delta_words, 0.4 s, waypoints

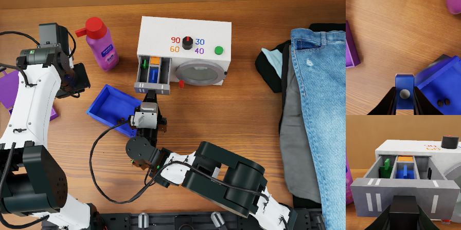R -60 755 313, 9 1 100, 100 -1 -9, 20. L -276 751 341, -11 97 22, 94 2 35, 16. Camera 894, 0 95 33, 100 0 0

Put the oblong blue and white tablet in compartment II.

R tipaway 0 close 20 L right 145 up 55 away 22 tipaway 3 cw 19 close 4
